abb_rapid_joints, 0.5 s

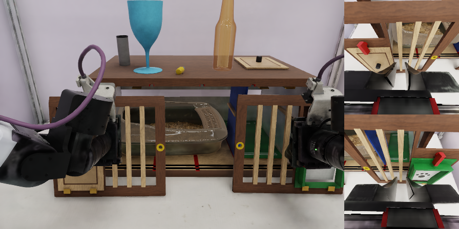R joints 13 57 19 19 11 2, 322 -269 132, 95 1 -32, 3 -100 3, 27. L joints -43 71 27 21 -42 -16, 315 160 139, 96 2 -29, 2 -100 -1, 27. Camera -145 6 425, 92 2 -40, 2 -100 0
T_ROB_R: MoveAbsJ [12.8,57.1,18.7,18.7,10.8,1.7], vmax, fine, tool0;
T_ROB_R: g_MoveTo 26.9;
T_ROB_L: MoveAbsJ [-42.8,71.4,27.1,20.8,-41.5,-15.9], vmax, fine, tool0;
T_ROB_L: g_MoveTo 26.8;

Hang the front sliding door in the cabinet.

T_ROB_R: MoveAbsJ [12.9,56.5,20.5,17.7,11.1,3.1], vmax, fine, tool0;
T_ROB_R: g_MoveTo 26.6;
T_ROB_L: MoveAbsJ [-43.1,72.0,28.4,20.2,-42.0,-16.2], vmax, fine, tool0;
T_ROB_L: g_MoveTo 26.7;
